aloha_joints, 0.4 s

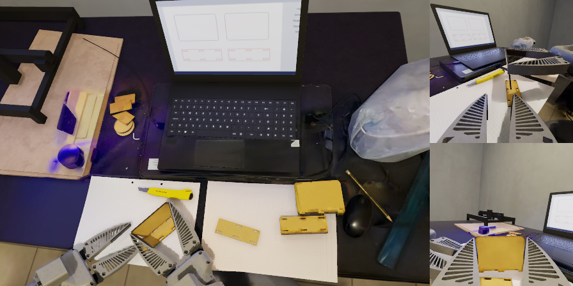R joints -30 -25 -110 -74 35 43 -37, 489 171 85, 69 73 4, 72 -69 10, 98. L joints 98 27 -15 -93 -15 -9 -52, 456 242 20, 69 -64 -33, -69 -72 -5, 50. Camera 377 -95 812, 39 20 -90, 15 -98 -15
[1.708, 0.477, -0.267, -1.616, -0.260, -0.153, -0.899, 0.42, -0.525, -0.443, -1.915, -1.299, 0.609, 0.750, -0.639, 0.82]

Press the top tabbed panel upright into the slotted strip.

[1.711, 0.478, -0.264, -1.615, -0.257, -0.152, -0.900, 0.42, -0.580, -0.397, -1.879, -1.207, 0.585, 0.795, -0.609, 0.78]
